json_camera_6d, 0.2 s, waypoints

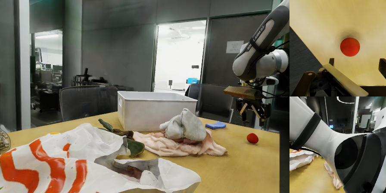R 475 115 825, 16 95 25, -44 -16 88, 73. Camera 292, 7 -99 -14
{"arm": {"position": [0.475, 0.115, 0.825], "rotation": [-0.882, 0.251, -0.399, -0.444, -0.158, 0.882], "gripper": 0.073}}

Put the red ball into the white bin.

{"arm": {"position": [0.479, 0.165, 0.833], "rotation": [-0.886, 0.241, -0.396, -0.438, -0.154, 0.886], "gripper": 0.073}}
